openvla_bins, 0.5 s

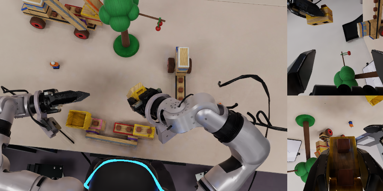R -17 3 701, -49 -21 85, -78 53 -32, 31. L -160 3 743, 99 -16 3, -3 1 100, 79. Camera 917, 0 -27 -96

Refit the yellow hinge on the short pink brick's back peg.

114 128 115 78 110 180 0 129 128 128 128 128 128 237
